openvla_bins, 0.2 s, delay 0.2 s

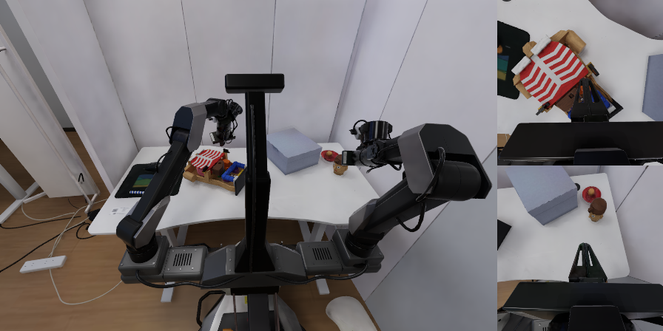R 372 -19 771, 6 5 100, 100 6 -6, 0. L -127 -101 986, -17 42 89, 92 -27 30, 0. Camera 673, 0 -80 -61

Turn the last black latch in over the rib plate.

128 128 128 128 128 128 0 134 121 135 137 131 134 0
